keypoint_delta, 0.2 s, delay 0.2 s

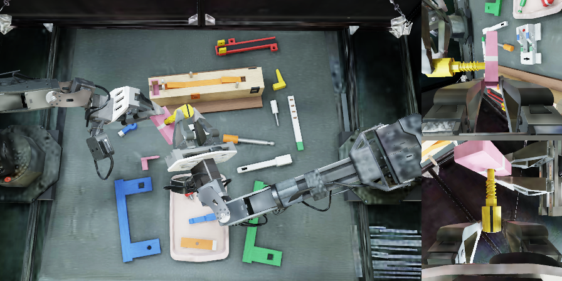R -40 712 238, -39 10 92, -76 -60 -25, 25. L -108 765 258, 79 61 -2, -61 79 0, 16. Camera 993, 1 97 25, 100 -1 0

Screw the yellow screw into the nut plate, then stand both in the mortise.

R500502497482484494520515507 L500500500510488500490512500
